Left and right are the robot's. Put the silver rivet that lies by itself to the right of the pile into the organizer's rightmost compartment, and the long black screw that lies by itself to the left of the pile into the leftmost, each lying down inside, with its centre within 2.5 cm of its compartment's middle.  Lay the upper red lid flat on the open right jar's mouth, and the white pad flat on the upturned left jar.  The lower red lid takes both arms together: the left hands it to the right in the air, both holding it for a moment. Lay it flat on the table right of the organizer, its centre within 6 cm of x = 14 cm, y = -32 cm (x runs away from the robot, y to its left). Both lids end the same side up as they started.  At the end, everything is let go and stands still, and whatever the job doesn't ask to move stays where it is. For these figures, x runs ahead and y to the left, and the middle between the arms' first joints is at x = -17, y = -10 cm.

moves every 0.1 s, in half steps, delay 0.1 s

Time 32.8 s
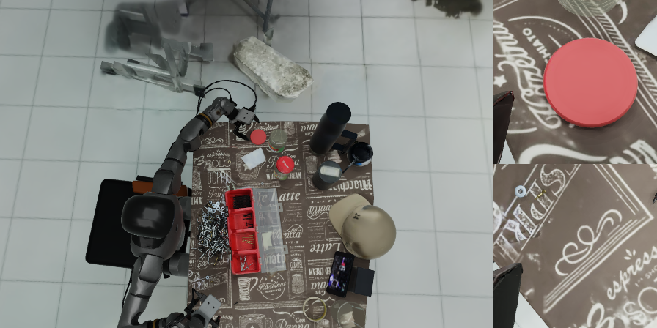C576 R462843210521594527578501437082e408801195 L502861372567565464452500412080e445819352

L499500504
hold
Le492502503
Le490502504
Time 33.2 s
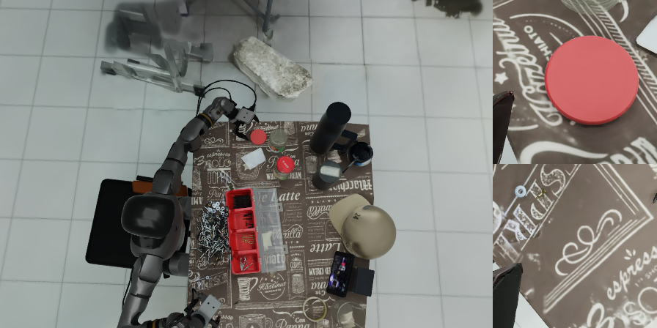C576 R462843210521594527578501437082e408801195 L501861372566566464453500412080e446819352

Le490502504
Le490500504
Le490500504
Le490500504
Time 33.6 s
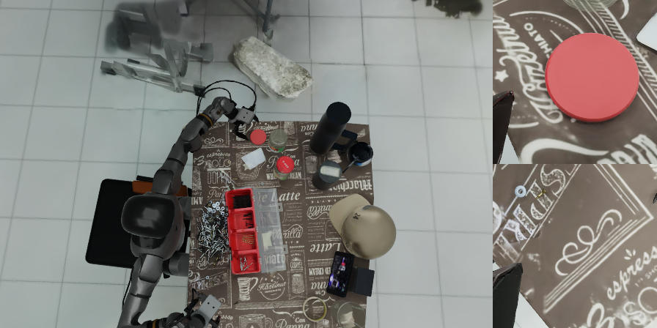C576 R462843210521594527578501437082e408801195 L501861372566566465453500412080e446819352

Le490500504
Le488500504
Le488498504
Le488498504
